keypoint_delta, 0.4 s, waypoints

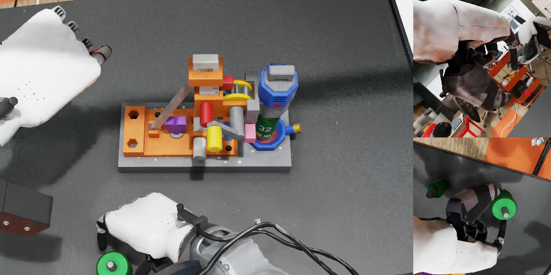R -112 734 139, -40 87 -29, -58 0 81, 50, tips 11 72 185, 0 138 184, -11 82 116, -28 85 117, -46 87 119. L -146 566 318, -4 83 56, -80 30 -51, 42, tips 6 -73 186, -4 -133 182, -16 -83 118, -33 -83 117, -51 -87 118. Camera 769, 0 92 39, 100 0 0

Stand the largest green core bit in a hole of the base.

R497507497500501506504501497t500500500i500500500 L499501498498501501505497505t500499500i500501500
